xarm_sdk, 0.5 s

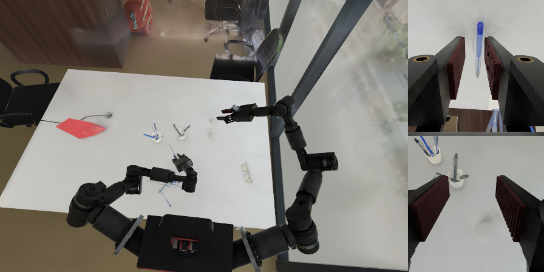R 609 -88 362, 31 68 -67, 91 -43 -1, 47. L 473 176 21, 56 39 -74, -57 82 0, 19. Camera -91 -42 1367, 48 3 -88, 10 -99 2
right.set_servo_cartesian([609.3, -88.4, 362.0, -179.0, -48.0, 64.1])
right.set_gripper_position(467)
left.set_servo_cartesian([473.2, 176.1, 21.4, -179.7, 42.7, -144.8])
left.set_gripper_position(191)

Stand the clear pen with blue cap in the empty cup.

right.set_servo_cartesian([611.3, -89.5, 363.7, -178.9, -47.8, 64.0])
right.set_gripper_position(488)
left.set_servo_cartesian([473.9, 174.7, 18.3, -180.5, 42.6, -145.1])
left.set_gripper_position(215)
